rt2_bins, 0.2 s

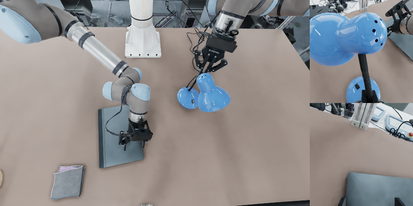R 735 -61 29, 62 -16 -77, 12 -95 29, 87. L 476 246 264, 38 -19 -91, -44 -90 0, 13. Camera 803 6 704, -42 7 -91, 6 100 5

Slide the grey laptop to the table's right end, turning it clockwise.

0 127 122 128 128 130 123 0 128 128 128 128 128 128 255
